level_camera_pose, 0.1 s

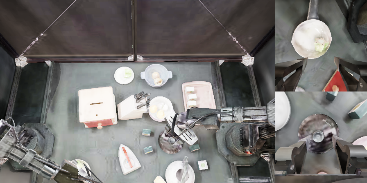R 158 975 189, -17 98 -13, -63 -1 77, 46. L -222 936 51, -31 90 30, -65 -43 63, 56. Camera 1036, 1 92 38, 100 -1 0
R539744297483598487437499577046 L444734263469590530435457563056

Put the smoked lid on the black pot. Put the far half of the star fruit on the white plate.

R541745297485598487435500576046 L442738263467589532437454563057
